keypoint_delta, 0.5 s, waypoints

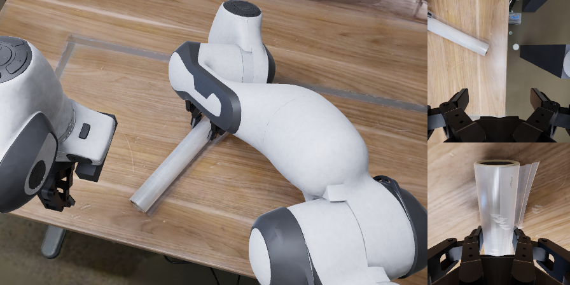R -22 1005 488, -22 94 -26, 77 0 -63, 38. L -219 748 279, 0 100 -1, -22 -1 -98, 85. Camera 1042, 0 91 41, 100 0 0

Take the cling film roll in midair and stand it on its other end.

R519454483548508490489506536
